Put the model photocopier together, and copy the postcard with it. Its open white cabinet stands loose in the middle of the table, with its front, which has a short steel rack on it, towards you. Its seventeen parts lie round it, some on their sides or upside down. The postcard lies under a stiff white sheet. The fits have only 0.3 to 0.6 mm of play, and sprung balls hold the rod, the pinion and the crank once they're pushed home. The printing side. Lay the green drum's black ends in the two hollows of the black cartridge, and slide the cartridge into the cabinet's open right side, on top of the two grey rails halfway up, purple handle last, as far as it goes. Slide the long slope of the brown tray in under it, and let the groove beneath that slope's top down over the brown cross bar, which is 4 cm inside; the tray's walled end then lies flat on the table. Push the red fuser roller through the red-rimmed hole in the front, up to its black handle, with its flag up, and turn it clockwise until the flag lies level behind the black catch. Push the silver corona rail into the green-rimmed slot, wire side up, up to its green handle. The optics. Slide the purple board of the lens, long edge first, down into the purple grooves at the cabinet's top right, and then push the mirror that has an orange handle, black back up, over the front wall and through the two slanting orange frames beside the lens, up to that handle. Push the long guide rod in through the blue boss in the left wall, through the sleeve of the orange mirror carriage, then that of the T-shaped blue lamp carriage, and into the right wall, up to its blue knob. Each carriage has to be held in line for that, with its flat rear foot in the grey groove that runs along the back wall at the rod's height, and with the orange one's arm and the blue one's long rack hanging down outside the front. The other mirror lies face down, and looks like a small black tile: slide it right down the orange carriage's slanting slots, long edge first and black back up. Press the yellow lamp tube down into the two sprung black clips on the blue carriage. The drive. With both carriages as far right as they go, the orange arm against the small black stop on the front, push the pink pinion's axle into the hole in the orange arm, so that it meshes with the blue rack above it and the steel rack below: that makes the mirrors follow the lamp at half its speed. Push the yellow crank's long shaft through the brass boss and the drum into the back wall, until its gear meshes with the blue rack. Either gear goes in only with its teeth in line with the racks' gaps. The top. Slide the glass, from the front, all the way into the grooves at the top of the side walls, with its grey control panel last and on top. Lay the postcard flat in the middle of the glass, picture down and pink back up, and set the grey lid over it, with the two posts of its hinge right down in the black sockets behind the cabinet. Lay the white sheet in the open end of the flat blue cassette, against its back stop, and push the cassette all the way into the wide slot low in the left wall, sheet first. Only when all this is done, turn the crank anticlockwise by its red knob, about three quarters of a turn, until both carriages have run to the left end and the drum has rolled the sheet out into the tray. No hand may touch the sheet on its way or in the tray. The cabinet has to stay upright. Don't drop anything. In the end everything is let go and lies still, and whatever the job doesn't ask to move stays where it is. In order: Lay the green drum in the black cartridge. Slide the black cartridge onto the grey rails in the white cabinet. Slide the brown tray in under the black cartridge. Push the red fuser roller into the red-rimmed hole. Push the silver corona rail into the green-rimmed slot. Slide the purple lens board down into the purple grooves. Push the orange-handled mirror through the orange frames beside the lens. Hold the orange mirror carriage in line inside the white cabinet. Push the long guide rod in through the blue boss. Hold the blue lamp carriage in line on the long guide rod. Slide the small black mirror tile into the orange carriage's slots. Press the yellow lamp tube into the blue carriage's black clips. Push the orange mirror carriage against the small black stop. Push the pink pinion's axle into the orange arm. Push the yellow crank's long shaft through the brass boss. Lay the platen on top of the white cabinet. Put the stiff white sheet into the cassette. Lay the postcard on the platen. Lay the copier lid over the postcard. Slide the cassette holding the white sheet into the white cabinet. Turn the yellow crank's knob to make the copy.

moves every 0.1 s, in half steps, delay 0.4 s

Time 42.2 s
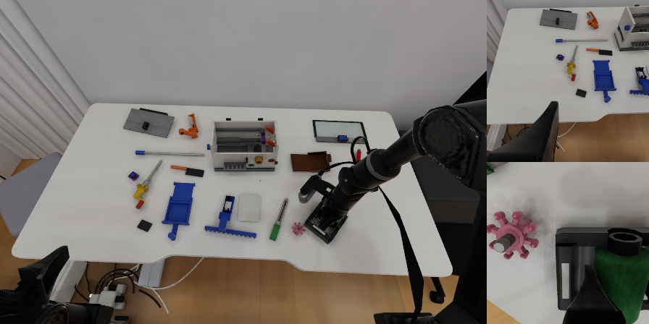C556 R559665310499600499564502577044 L422585270501565576600502497100

hold
R500500502502500500514
R500500502500500500509
R500500502500500500506
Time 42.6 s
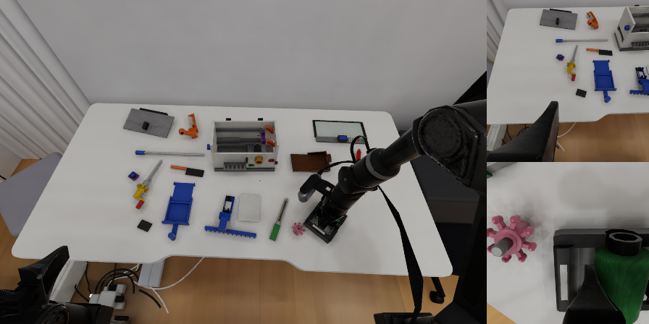C556 R558665311499600499564501577044 L422585270501565576600502497100

R500500496
R502500492
R502500492
R502500492
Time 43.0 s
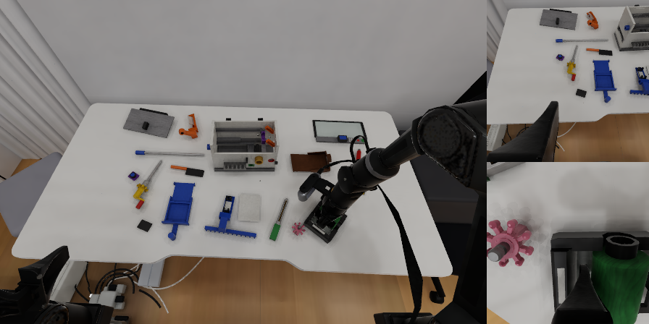C556 R558665312499600500564500577053 L422585270501565576600502497100

R502500492
R502472492
R502442494
R516428505500496502500
R529430517502490504500
R548452532504480508486
R556472543506478510486
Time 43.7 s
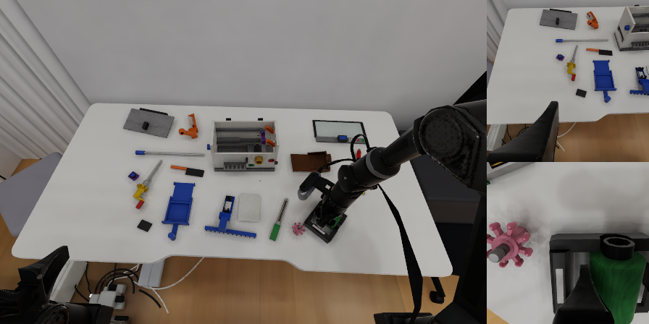C556 R558662313498600501564500577052 L422585270501565576600502497100

R555484551509476512493
R536488540508484508500
R529492531506486508500
R527496525502488506500
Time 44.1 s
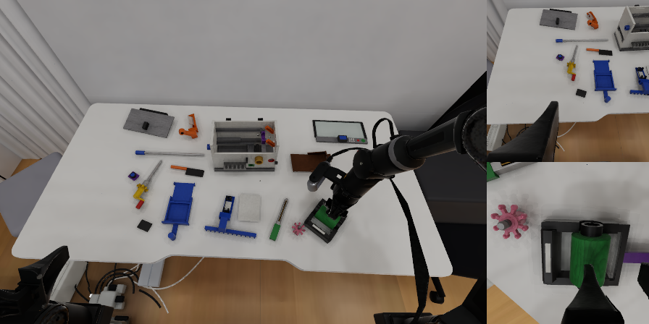C556 R563654316496600502559501581042 L422585270501565576600502497100

R527496525502488506500
R523496523502490506500
R519496519502492506500
R515498515502492504500
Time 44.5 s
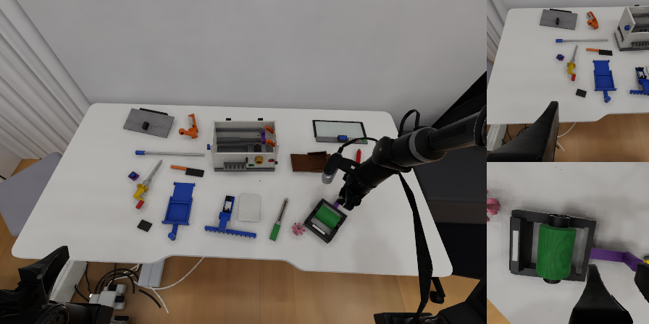C556 R569652322491599506551500586039 L422585270501565576600502497100

R515498515502494504500
R515498513502494504500
R515496513502494504500
R511496512
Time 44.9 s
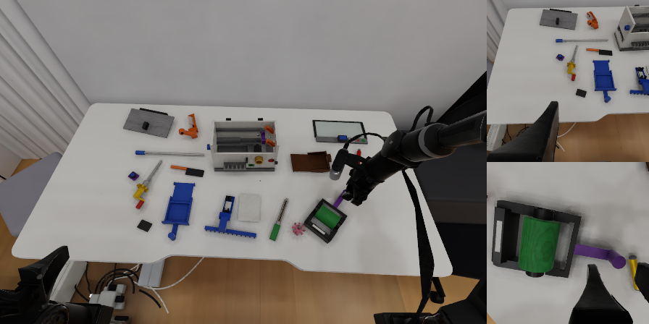C556 R573652326487599507546499589039 L422585270501565576600502497100

R506498508
R504498506
R502498504
R502498502
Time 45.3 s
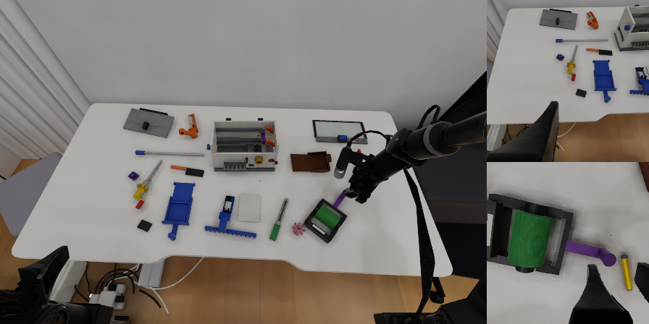C556 R575652328486599508543499590039 L422585270501565576600502497100

hold
hold
hold
hold
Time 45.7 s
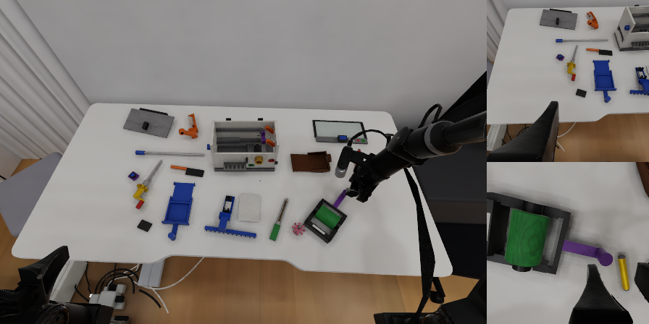C556 R575652328485599508542499591039 L422585270501565576600502497100

hold
hold
hold
R498516502
R496530504
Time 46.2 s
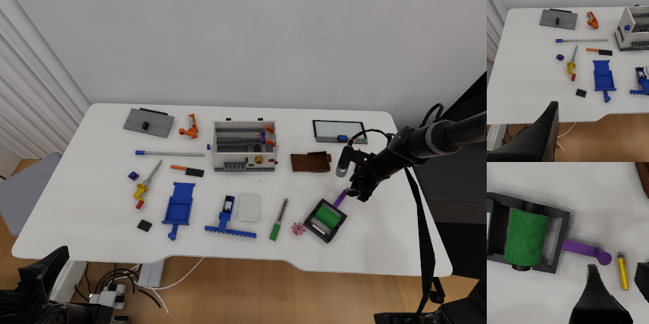C556 R576652329485599508543499590039 L422585270501565576600502497100

R494536504
R496528508502498500500
R496522510
R496518510
R496518508
R496518508
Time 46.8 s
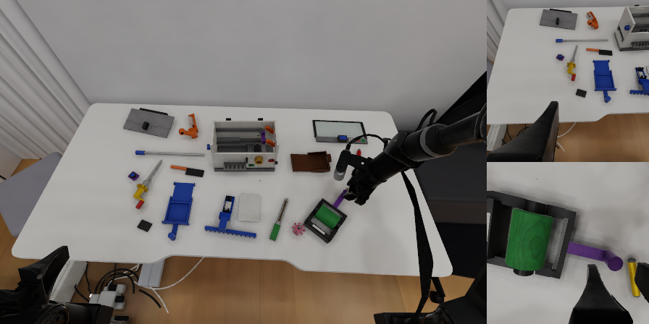C556 R575657327483598505543502590039 L422585270501565576600502497100

R496518510
R496516510
R498510508
R498506506
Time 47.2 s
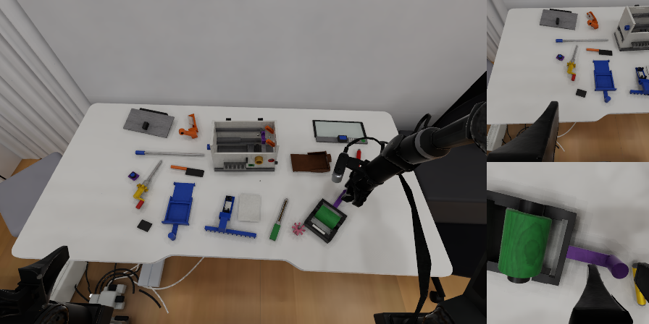C556 R575660328483598505543503590039 L422585270501565576600502497100

R498502506
R498500506
R498500506
R498500506
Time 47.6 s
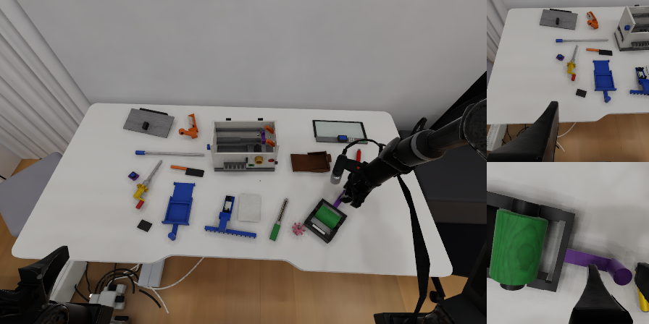C556 R575662328483598506543502590039 L422585270501565576600502497100

R498500504
hold
hold
hold
R500500500500500500462
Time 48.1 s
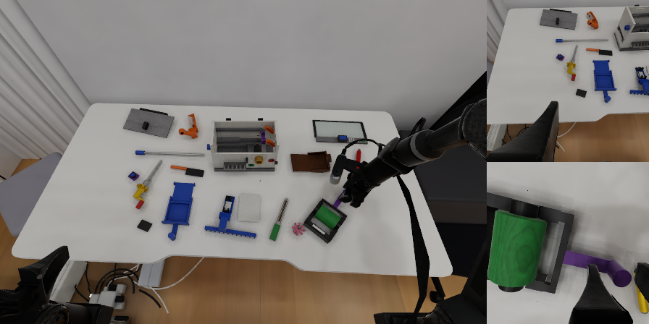C556 R575662328483598506542501591039 L422585270501565576600502497100

R500500500500500500462
R500500500500500500478
R500500500500500500485
R500500498500500500485
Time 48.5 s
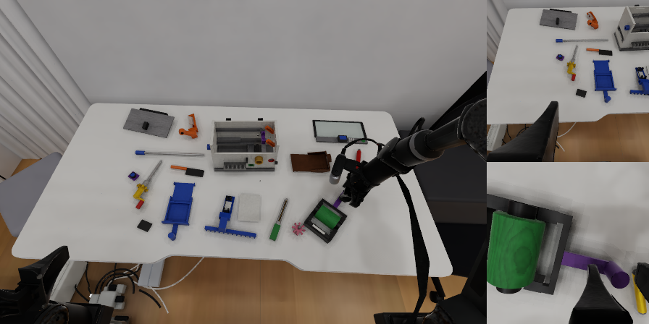C556 R575662329484598507542501591030 L422585270501565576600502497100

R500500498500500500485
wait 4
R500464504500504500490
R500428510498508500490
R498418536498526500490
R495424554496538502490
R493440570498548502490
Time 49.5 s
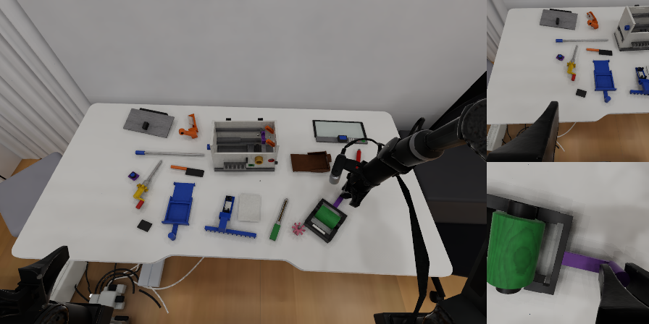C556 R575661329484598508543500590016 L422585270501565576600502497100

R494448574498550502490
R494460576498550500490
R494470574498552500490
R493484572498552500490
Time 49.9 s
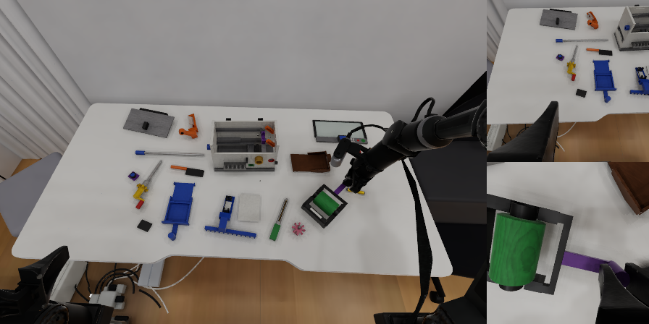C556 R574651336485598510555500583016 L422585270501565576600502497100

R495492570498552500490
R498494548498536500490
R498496544498532500490
R498498542498528498490
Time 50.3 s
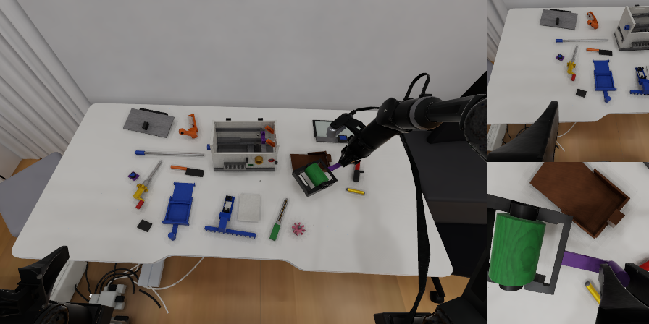C556 R573646351489598515579499562016 L422585270501565576600502497100

R498500544498528498490
R500496536500522498490
R495496526500516500490
R491494520502512500490
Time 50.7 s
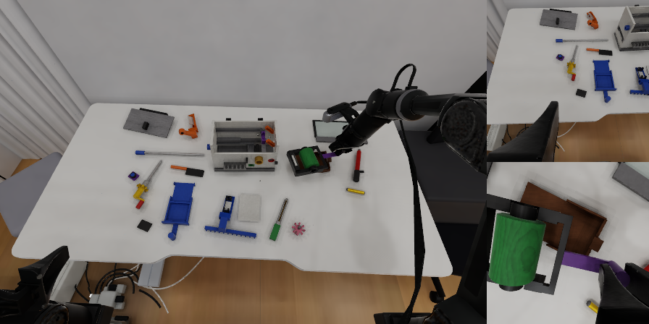C556 R572647358492598515589500547016 L422585270501565576600502497100

R489494519502510498490
R487492519502508498490
R489492519502508498490
R489492519502508500490
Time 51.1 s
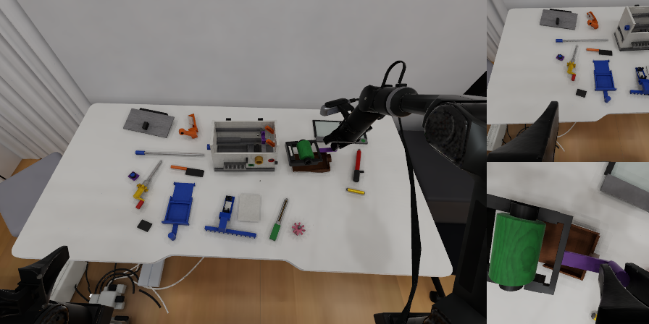C556 R571648363494599515594501535016 L422585270501565576600502497100

R491492516502508500490
R495490514
R500488510
R502488510
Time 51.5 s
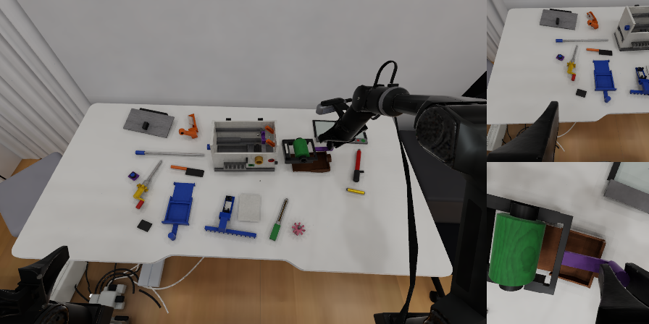C556 R568649364495599515595500531016 L422585270501565576600502497100

R504488510
R504488508
R502488506
R500492504
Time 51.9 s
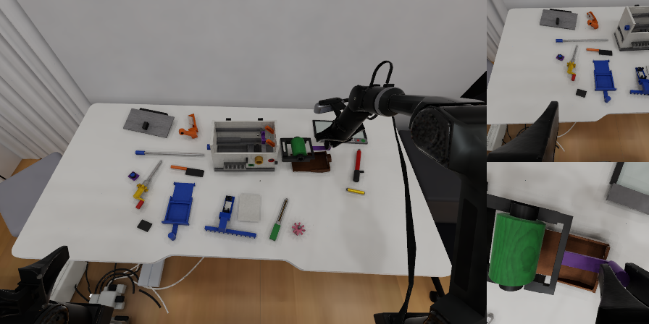C556 R567650365495599515596501530016 L422585270501565576600502497100

R500492504
R500494504
R500496502
R500496502
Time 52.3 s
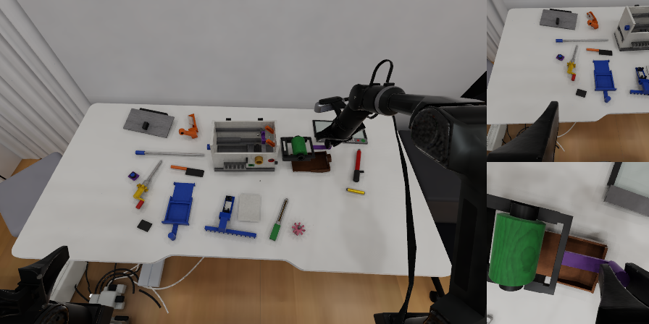C556 R567649365495599515596500529016 L422585270501565576600502497100

hold
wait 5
R494498500
R488498503
R486498503
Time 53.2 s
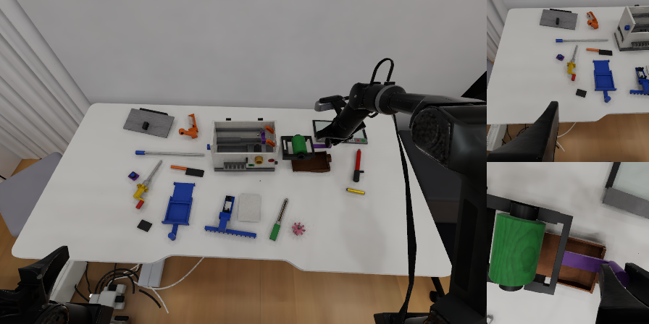C556 R567648366496599516596500529016 L422585270501565576600502497100

R484498501
R484502499
R488502499
R494502500
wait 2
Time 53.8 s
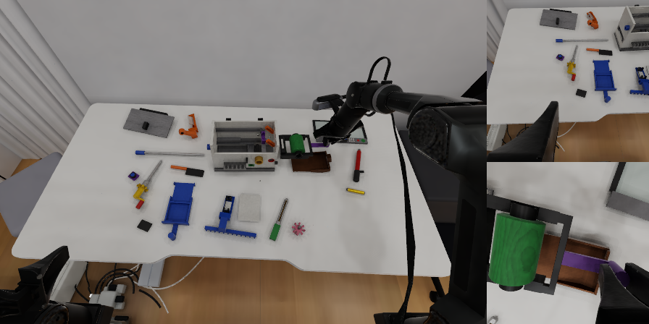C556 R565648366496599516596500529016 L422585270501565576600502497100

R500504498
R500504498
R500504498
R500504498
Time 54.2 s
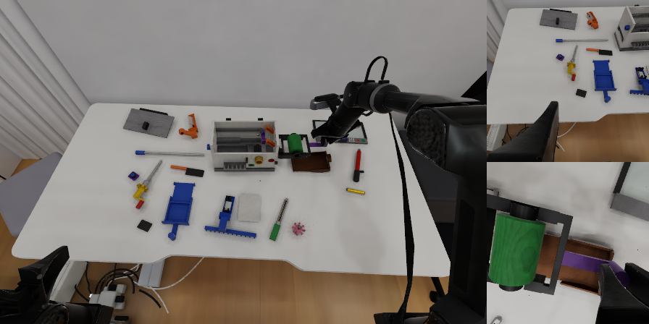C556 R564648367496599516596500529016 L422585270501565576600502497100

R500504498
R500504498
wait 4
R496504498
R492504496
R488504497
R486504499
R486504499
R486502499
R490502500
R496500500
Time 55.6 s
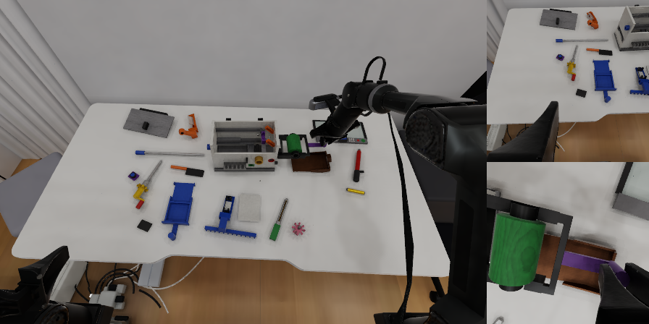C556 R563648366496599516596500529016 L422585270501565576600502497100

hold
hold
R484500501
R470500501
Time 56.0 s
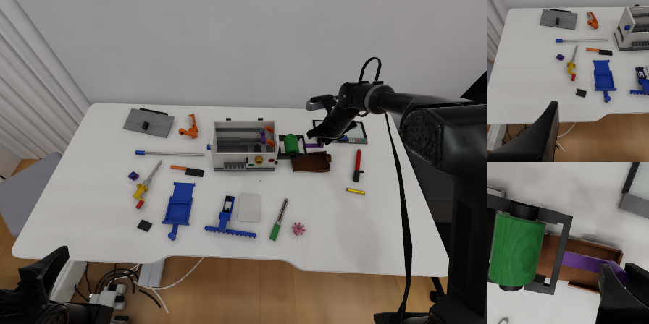C556 R561648366496599516596500529016 L422585270501565576600502497100

R458500502
R452498502
R450498500
R450498500
R446500501
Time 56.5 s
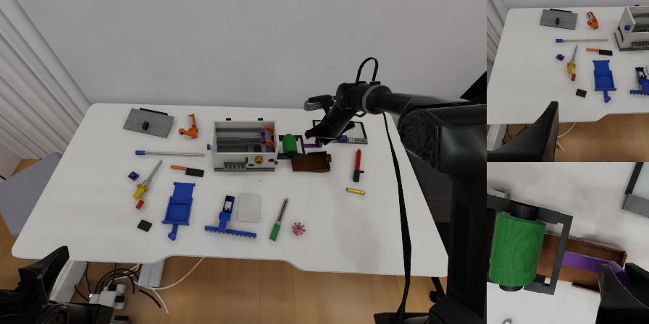C556 R559648366496599516596499529016 L422585270501565576600502497100

R446500501
R450500500
R454500500
R468500500
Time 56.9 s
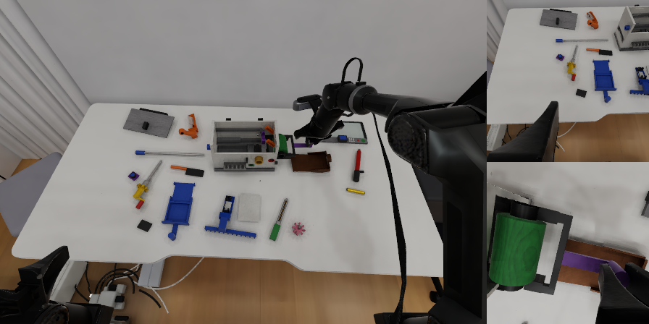C556 R549648366496599516596499529016 L422585270501565576600502497100

R470498501
R472498501
R472500501
R478500501
